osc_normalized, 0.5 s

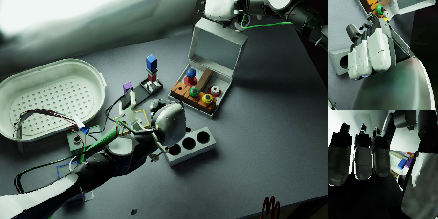R 634 -264 159, -5 7 -100, -77 -64 0, 35, tips 41 103 69, 45 43 74, 24 75 5, 38 73 -10, 51 70 -25. L 452 29 93, 31 13 -94, 14 -99 -9, 55, tips 33 -109 78, 35 -29 80, 22 -73 12, 37 -72 -1, 51 -71 -14. Camera -18 164 1008, 46 -17 -87, -35 -94 0

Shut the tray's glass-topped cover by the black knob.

[0.000, 0.000, 0.000, 0.000, 0.000, 0.000, 0.16, 0.000, 0.000, 0.000, 0.000, 0.000, 0.000, 0.000, 0.000, 0.000, 0.000, 0.000, 0.000, 0.000, 0.000, 0.000, -0.116, 0.429, -0.016, -0.071, 0.162, -0.137, -0.35, -0.001, -0.007, 0.001, -0.001, 0.007, 0.001, 0.000, 0.000, 0.000, 0.000, 0.000, 0.000, 0.000, 0.000, 0.000]
